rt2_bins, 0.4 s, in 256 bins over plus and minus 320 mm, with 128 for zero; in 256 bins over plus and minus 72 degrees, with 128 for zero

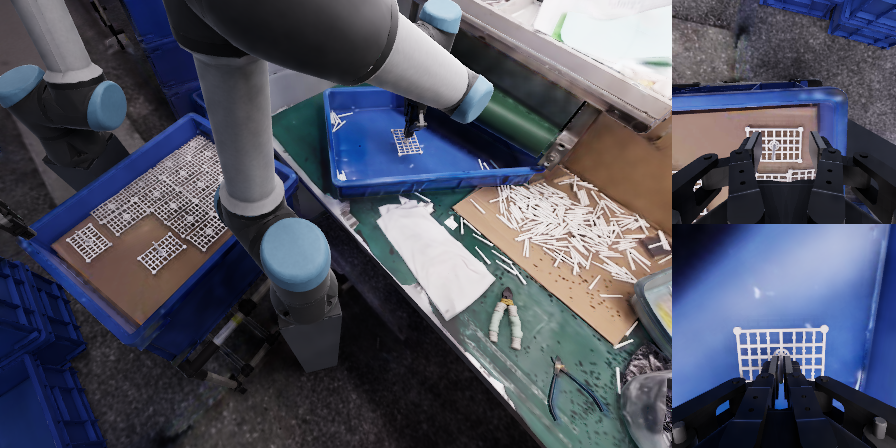R 483 -402 104, -1 0 -100, -76 -65 1, 4. L -233 146 131, -5 3 -100, 8 100 3, 42. Camera -168 -582 729, 43 26 -87, 54 -84 1

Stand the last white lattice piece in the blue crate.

0 128 128 138 128 128 128 254 128 128 128 128 128 128 129
